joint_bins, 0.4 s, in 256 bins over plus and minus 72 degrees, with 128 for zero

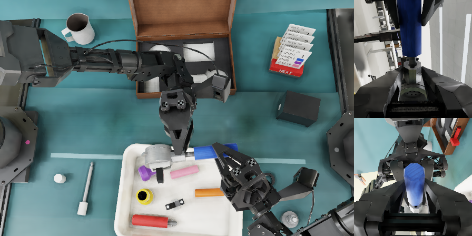R joints 37 12 27 -78 86 -137, -42 -77 196, 84 51 -19, -20 -5 -98, 23. L joints 20 40 -3 -89 105 41, -40 -3 190, -98 -11 15, 13 11 99, 24. Camera -159 -11 792, 30 3 -95, 2 -100 -2

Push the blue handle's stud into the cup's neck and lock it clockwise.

126 131 124 127 127 124 0 128 128 128 128 128 128 0
